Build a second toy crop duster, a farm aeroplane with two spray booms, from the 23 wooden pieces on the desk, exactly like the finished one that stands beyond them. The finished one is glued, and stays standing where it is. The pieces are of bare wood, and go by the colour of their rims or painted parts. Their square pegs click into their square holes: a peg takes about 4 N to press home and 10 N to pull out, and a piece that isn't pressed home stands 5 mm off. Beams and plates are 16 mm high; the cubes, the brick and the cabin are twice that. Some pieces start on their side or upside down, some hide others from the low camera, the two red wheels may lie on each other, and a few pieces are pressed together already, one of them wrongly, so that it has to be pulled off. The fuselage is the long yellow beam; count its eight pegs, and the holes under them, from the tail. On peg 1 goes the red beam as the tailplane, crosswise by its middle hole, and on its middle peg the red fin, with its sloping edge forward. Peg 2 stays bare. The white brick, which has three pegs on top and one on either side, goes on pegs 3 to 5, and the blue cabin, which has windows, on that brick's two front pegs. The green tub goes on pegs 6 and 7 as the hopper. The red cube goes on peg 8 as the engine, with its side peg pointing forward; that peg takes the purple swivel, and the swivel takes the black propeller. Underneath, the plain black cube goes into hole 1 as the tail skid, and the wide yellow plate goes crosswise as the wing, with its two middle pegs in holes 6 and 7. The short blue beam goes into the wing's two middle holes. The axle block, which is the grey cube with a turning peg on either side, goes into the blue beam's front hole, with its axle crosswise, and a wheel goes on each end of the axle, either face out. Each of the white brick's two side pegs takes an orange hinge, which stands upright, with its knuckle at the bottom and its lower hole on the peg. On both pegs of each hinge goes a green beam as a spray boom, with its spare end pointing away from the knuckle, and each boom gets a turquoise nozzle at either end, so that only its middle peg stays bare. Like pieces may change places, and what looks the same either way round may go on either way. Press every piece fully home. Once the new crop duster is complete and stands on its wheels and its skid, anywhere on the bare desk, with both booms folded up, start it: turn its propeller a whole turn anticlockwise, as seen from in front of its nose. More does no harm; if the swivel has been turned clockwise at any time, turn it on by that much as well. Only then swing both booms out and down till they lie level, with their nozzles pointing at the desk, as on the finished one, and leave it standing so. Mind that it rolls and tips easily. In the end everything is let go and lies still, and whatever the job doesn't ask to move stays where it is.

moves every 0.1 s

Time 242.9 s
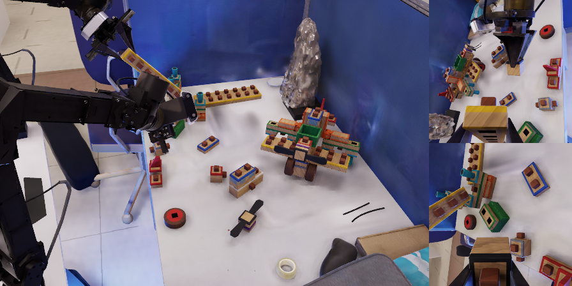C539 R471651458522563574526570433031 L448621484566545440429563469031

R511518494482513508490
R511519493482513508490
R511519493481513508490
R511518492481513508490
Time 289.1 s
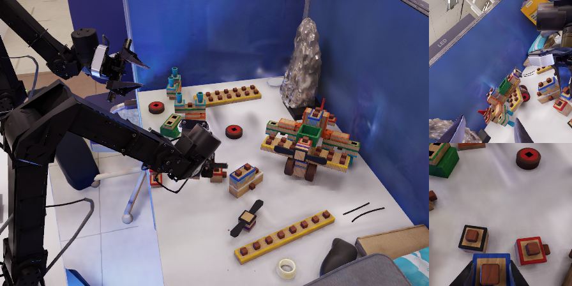C539 R489671440511562578599500485031 L458628473587492451472573438045

R485502467500483500490
R483503465501482500490
R483504467501483500490
R483508468501484500490
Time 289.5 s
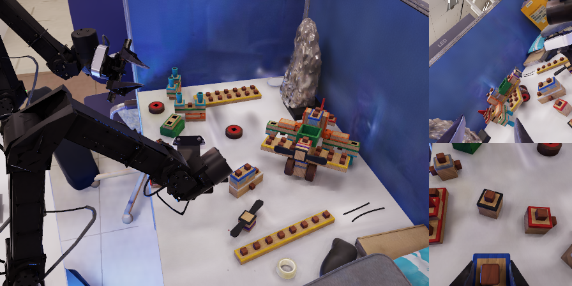C539 R485672427498562578600500503031 L458628473587492451472573438045

R484512470501484501490
R486513474501485501490
R488509482501489501490
R490510492502493501490
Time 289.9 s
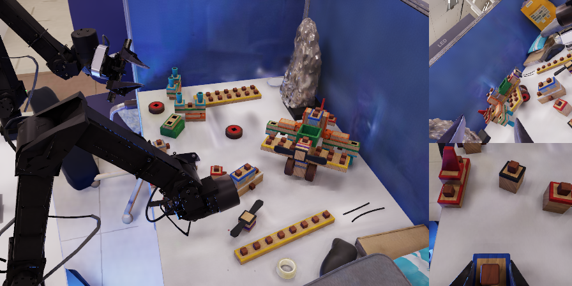C539 R482677418487563577598499517031 L458628473587492451472573438045

R493512498502496501490
R494514500502498502490
R496511500
R497508500
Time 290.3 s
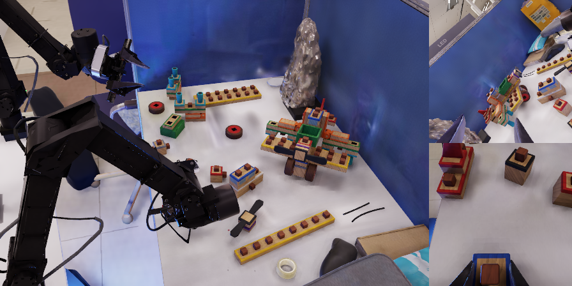C539 R481681418485563577598500519031 L458628473587492451472573438045

R496506500
R496504501
R496504501
R496505501
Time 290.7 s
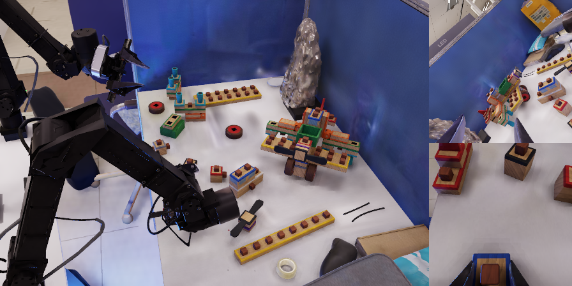C539 R481684417485563577598499519031 L458628473587492451472573438045

R495507501
R495504501
R496501501
R496499501
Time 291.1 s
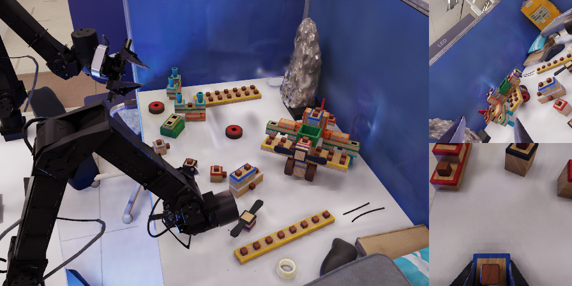C539 R481686417485562577598499519031 L458628473587492451472573438045

R496499501
R496499501
R496499501
R496499501
R497500500
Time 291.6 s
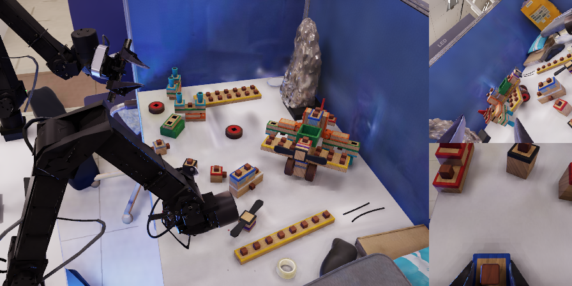C539 R481685418484561578598500520031 L458628473587492451472573438045

R498500500
hold
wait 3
R500502500
R500503500
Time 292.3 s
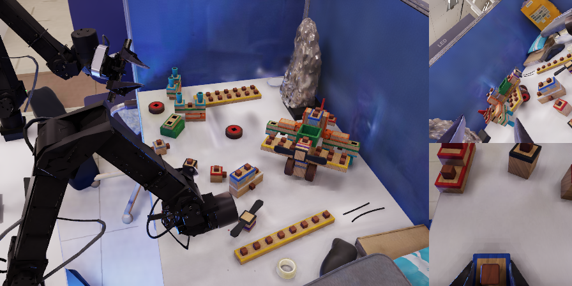C539 R480686418484561578598501520031 L458628473587492451472573438045

R501503500
R502501501500499499516
R502500501500499498516
R501500500500500498514
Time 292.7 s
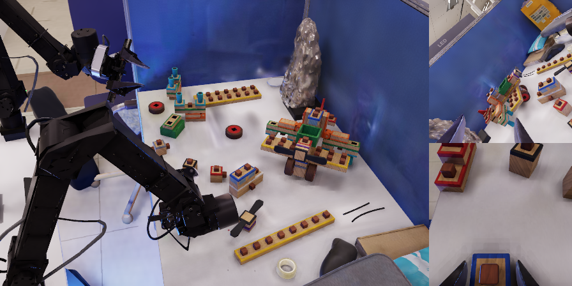C539 R480686418483561578598501520044 L458628473587492451472573438045

hold
R502500500
R502499501
R502499500
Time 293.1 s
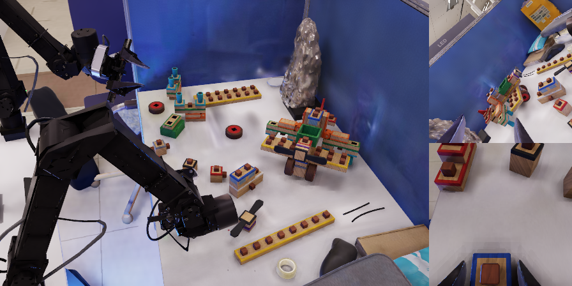C539 R480686418484560578598500521045 L458628473587492451472573438045

R503493493
R504488487
R505478476
R504471469
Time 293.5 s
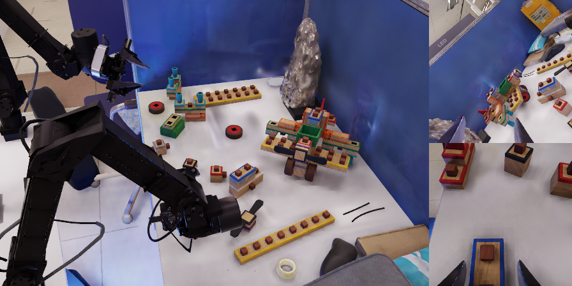C539 R483680412485561578598499519045 L458628473587492451472573438045

R501480478
R496492492
R495499500
R497500501
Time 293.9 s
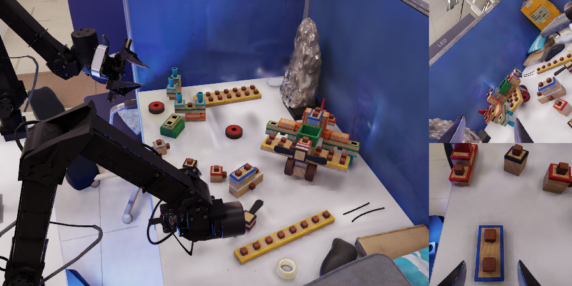C539 R483677408485561578598499520045 L458628473587492451472573438045

R497500501
R498500501
R498500501
hold
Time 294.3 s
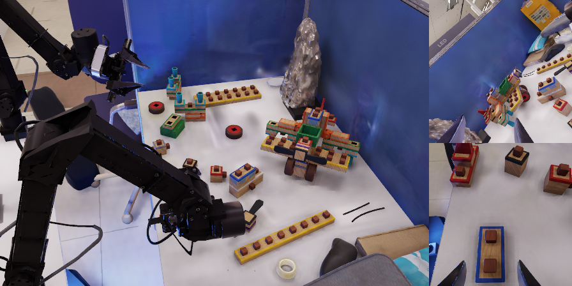C539 R483677408485561578598499520045 L458628473587492451472573438045

hold
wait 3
L509497512497495505507
L519494523493490509507
L517494522493491509500
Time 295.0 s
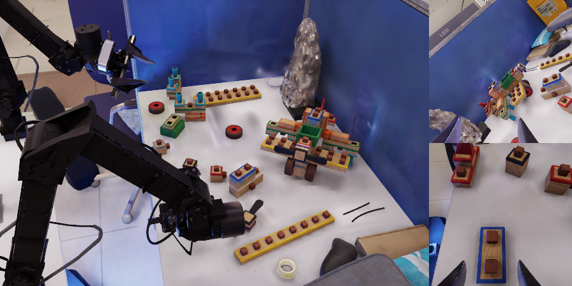C539 R482677408484561578598500520045 L462627478590495457472569433051

L517496524492490510505
L519496526491489511505
L516496522493491509500
L517499523492491510500
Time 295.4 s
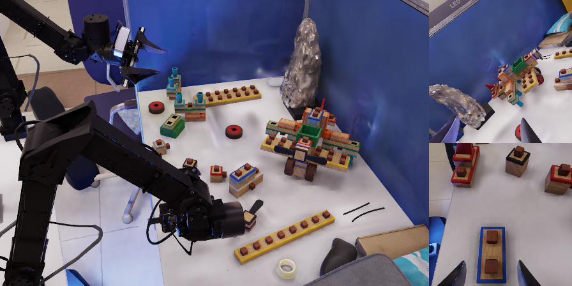C539 R482677408484561578598500520045 L469625487595502469474559424055

L520499526491490512500
L516498522493491509500
L516500523492490510507
L520501525491489512507
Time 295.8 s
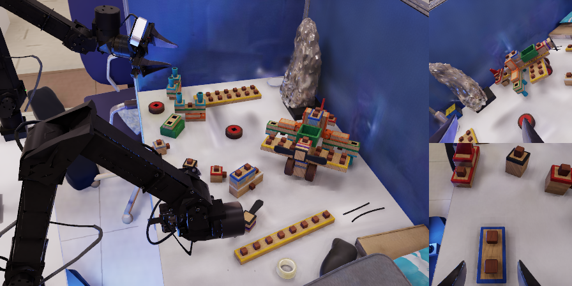C539 R482677408484561578598500520045 L476624495597511480477549416060

L516499522493491509500
L515502523492490510500
L519503526491489512500
L515502521493491509500
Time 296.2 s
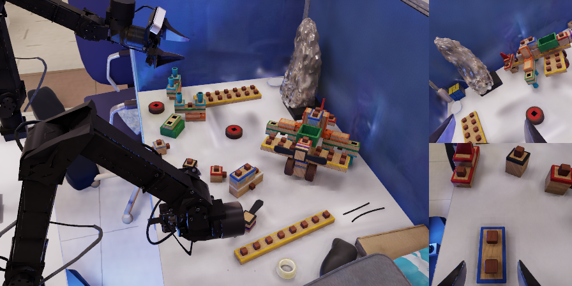C539 R482677408484561578598500520045 L482624503597521490482539410062

L515505522492491510506
L519505525491489511506
L514503522493491509500
L513507523492490509500
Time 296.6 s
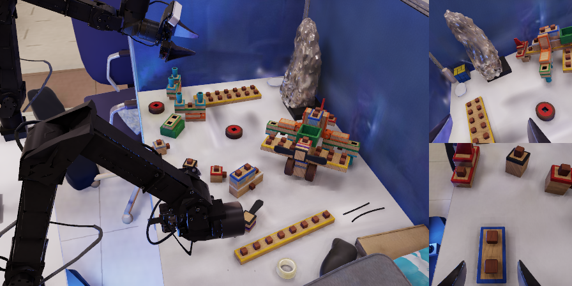C539 R482677408484561578598500520045 L489626513594533501491528404067

L518508525491490511500
L515507521493491509500
L513511522493491510506
L516513524491490510506
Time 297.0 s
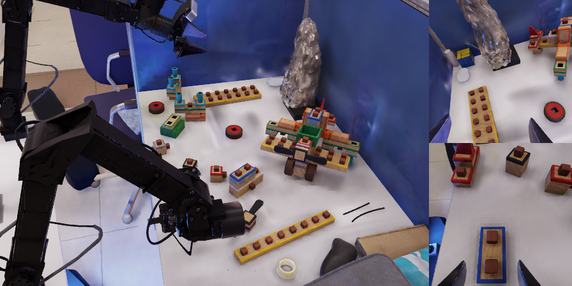C539 R482677408484561578598500520045 L496629521589544508500519402071

L514511521492491509500
L511518520493491509500
L513522520493491509500
L515527521493491509500
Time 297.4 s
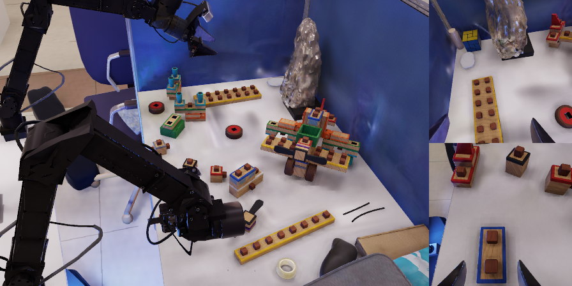C539 R482677408484561578598500520045 L503636529583555514510511401073

L511532519494491509507
L509532516494493507507
L509532514495494506500
L506522511496495504500
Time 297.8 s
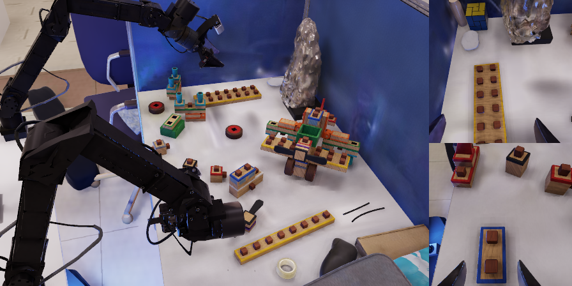C539 R482677408484561578598500520045 L506650535575563517518505402079

L505523509497496503500
L506526508498496502500
L507531510498496503500
L506524508498497502500
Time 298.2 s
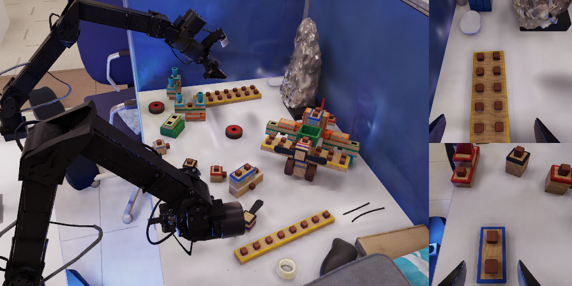C539 R482677408484561578598500520045 L508662538571568518522503402079

L505516507498497501506
L505512507499497500506
L505512506499498500500
L504512506499498501500
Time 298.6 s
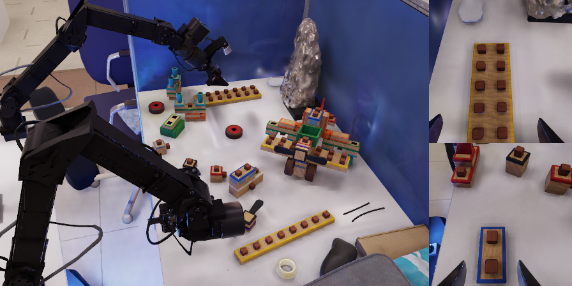C539 R482677408484561578598500520045 L510669540569570519525501403084

L504507505
L502505503
L502504503499499500500
L502504503
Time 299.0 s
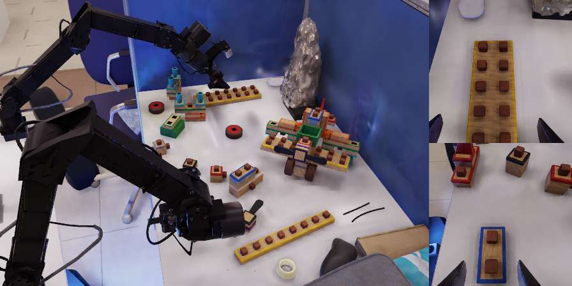C539 R482677408484561578598500520045 L510671541569570519526501403084

L502505503499499501500
L502504502
L501503501
hold
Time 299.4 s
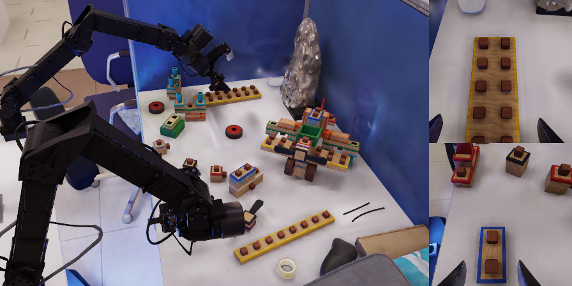C539 R482677408484561578598500520045 L511674541568571519526500404084

L500498501
L500497501
L500497501
L500498500
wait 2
L504508501
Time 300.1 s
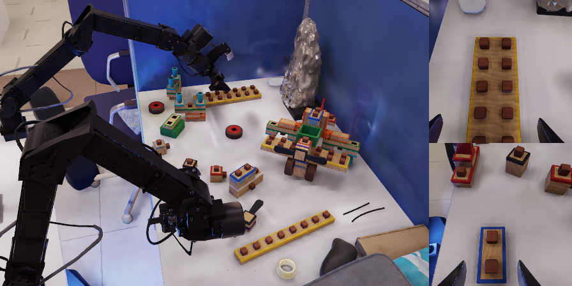C539 R482677408484561578598500520045 L511674542568571519527500404084

L508516501
L508520501
L507518501
L508512501
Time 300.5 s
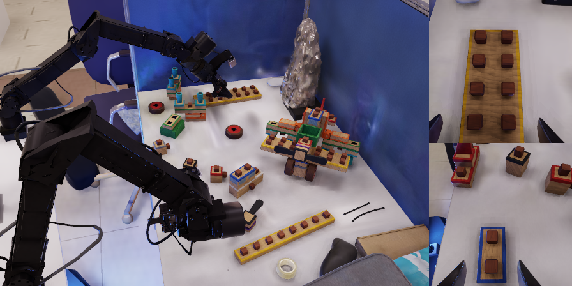C539 R482677408484561578598500520045 L513680542567572519527500404084

L507508501
L506508500
L505508500
L505507500
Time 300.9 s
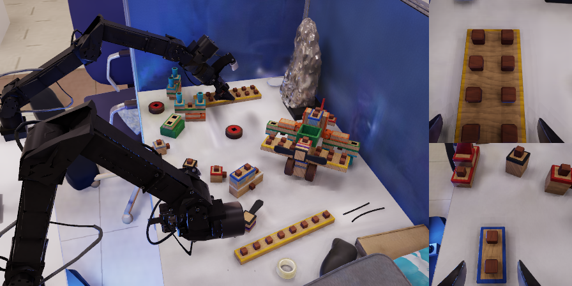C539 R482677408484561578598500520045 L515684542568571519527500404084

L504507500
L504507500
L504505500
L503502500500499500493
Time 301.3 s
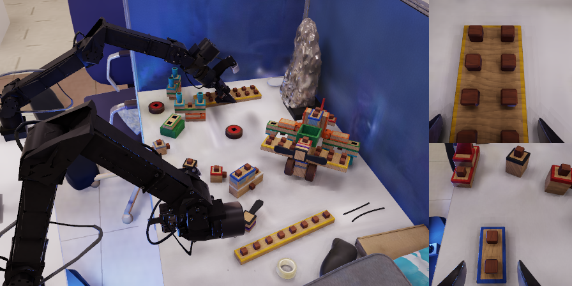C539 R482677408484561578598500520045 L516686543568571519527500404083

L502500500500499500493
hold
L500503499
L500503499
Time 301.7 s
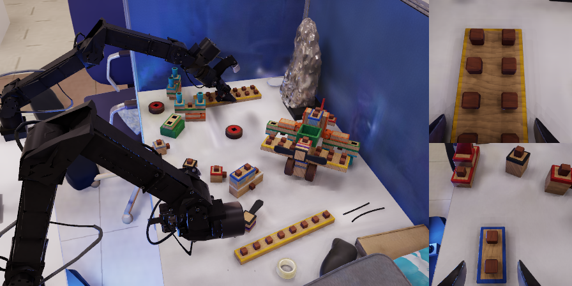C539 R482677408484561578598500520045 L516686543568571519527500404078

L500502499
L500500499500500500460
L500499500500500499460
L500500500500500499460
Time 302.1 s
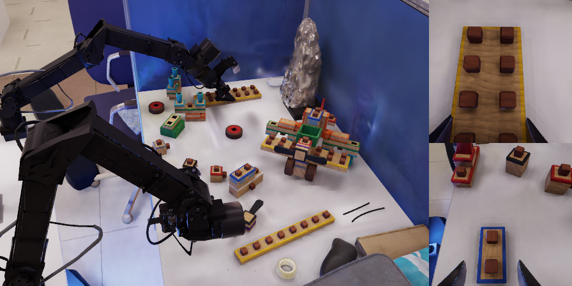C539 R482677408484561578598500520045 L516686542567571519527500404063

L500500500500500500460
L500500500500500500460
L500500500500500500460
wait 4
R491492491502508500500
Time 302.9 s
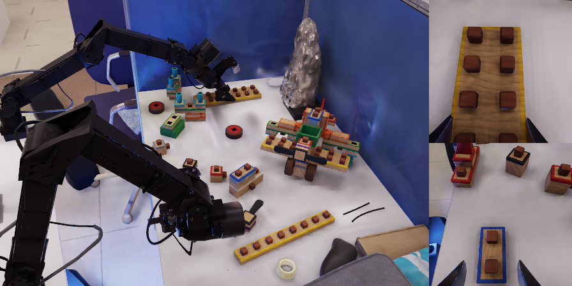C539 R482677408484561578598500520045 L516686542568571520527500404063

R482485482504515500500
R489485486504513499500
R492484487504514498500
R485483482505517498500
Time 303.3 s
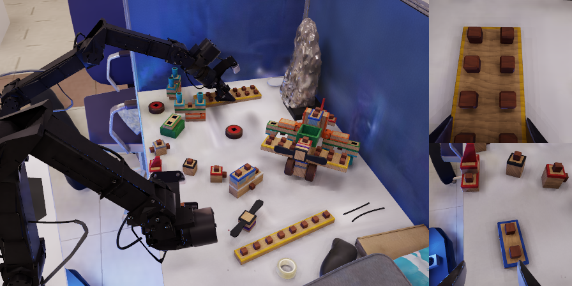C539 R474672402499557582600499502045 L516686542568571520527500404063

R490485486504514499500
R490485486504514499500
R485483482505518499500
R489486486504514499500
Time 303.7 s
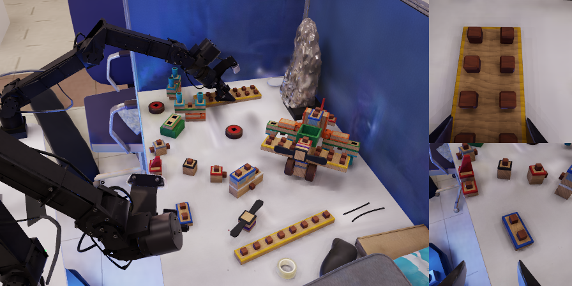C539 R468666395517553583598498482045 L516686542568571520527500404063

R490486486504514499500
R485484481505517499500
R488487486504513499500
R488489487504512501500
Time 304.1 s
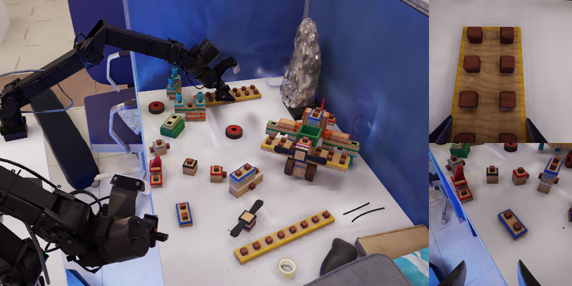C539 R464661390532548581593497464045 L516686542568571520527500404063

R487488485503513501500
R486487485504513501500
R491493492503508501500
R492495493503507501500
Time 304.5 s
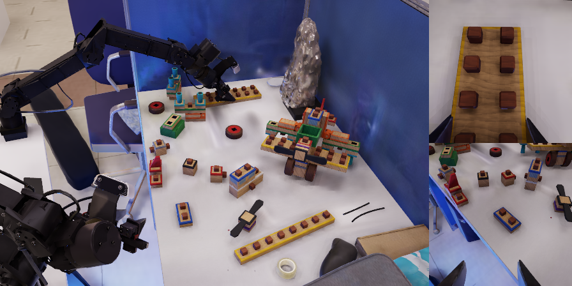C539 R459657385544545578588498452045 L516686542568571520527500404063

R493494492502507500500
R493494493502507500500
R494495494502505501500
R495496495502505501500
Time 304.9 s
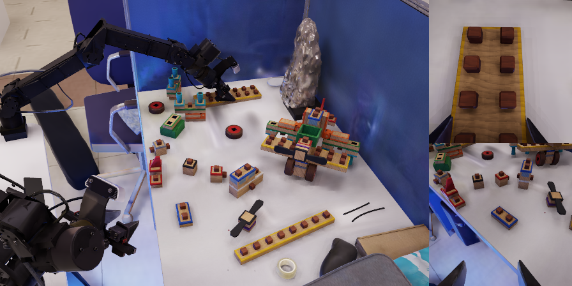C539 R457655383550544575583500445045 L516686542568571520527500404063

R496495495501504500500
R496494495501504499500
R496495495501504499500
R497495497
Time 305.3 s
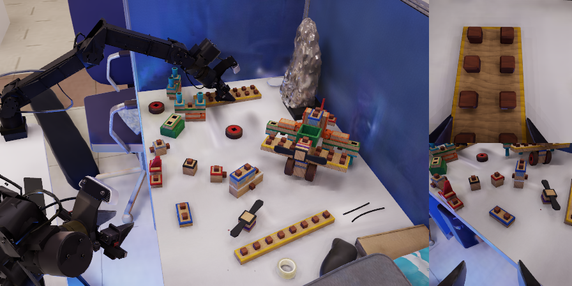C539 R455654381553543573580501441045 L516686542568571520527500404063

R499497498
R501497499
R501498499
R502498499
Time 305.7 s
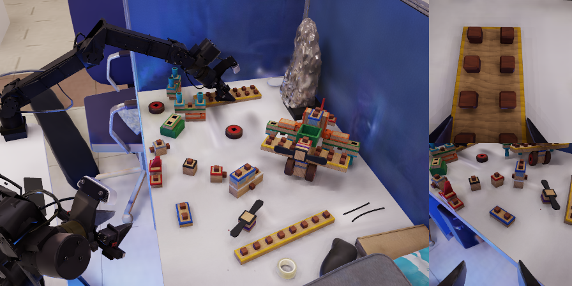C539 R455654381554542573580501440045 L516686542568571520527500404063

R502498499
R501498499
R501498500
hold
